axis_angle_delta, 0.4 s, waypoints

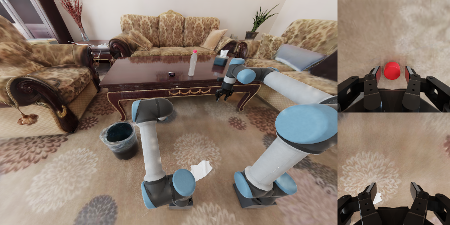R 540 -104 475, 0 0 -100, 17 -99 0, 60. L 665 529 29, 17 -3 -99, 17 98 0, 44. Camera -164 341 970, 74 -2 -67, -1 -100 2

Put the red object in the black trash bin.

right position: 0.0 0.0 0.0; rotation: -0.14 0.93 0.33 0.2
left position: 0.2 -0.1 0.3; rotation: -0.58 0.81 -0.09 0.6; gripper: 2.0
